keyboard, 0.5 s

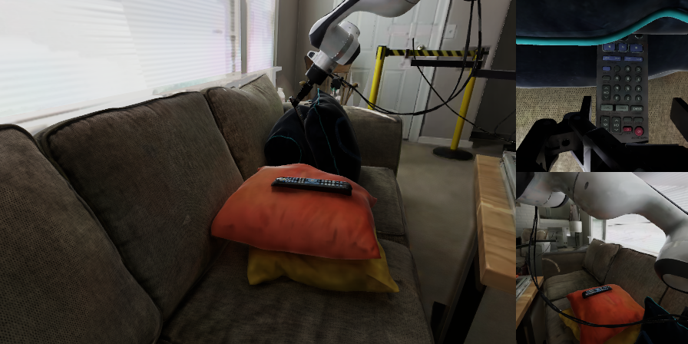R 156 230 1243, -54 84 12, -25 -2 -97, 76. Camera 570, 0 40 92, 100 -1 0

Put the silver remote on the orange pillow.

> f1 s1 x40
